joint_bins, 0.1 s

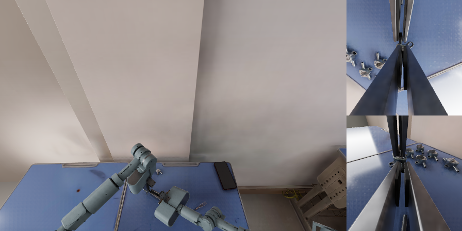R joints 128 -84 -162 -59 62 1 -27, 436 111 38, 54 76 -37, 82 -58 0, 5. L joints -111 -100 134 -85 -2 103 75, 451 143 66, 0 1 -100, -86 50 0, 2. Base. Camera 72 1 872, 75 1 -66, 0 -100 -1

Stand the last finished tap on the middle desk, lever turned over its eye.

128 128 128 128 128 128 128 0 129 126 125 128 132 129 93 0 128 128 128
